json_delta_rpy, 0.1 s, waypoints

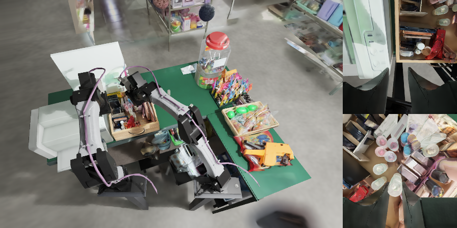R 410 207 129, 39 54 -75, 81 -59 0, 18. L 274 319 230, 47 15 -87, 31 -95 1, 27. Camera -175 13 937, 54 -1 -84, 1 -100 2

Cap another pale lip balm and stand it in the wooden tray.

{"right": {"position": {"x": -6.4, "y": -6.3, "z": -31.1}, "rotation": {"roll": -1.1, "pitch": 1.5, "yaw": -0.1}, "grip": 0.00}, "left": {"position": {"x": 0.5, "y": 0.1, "z": 0.4}, "rotation": {"roll": 0.3, "pitch": -0.2, "yaw": 0.0}}}
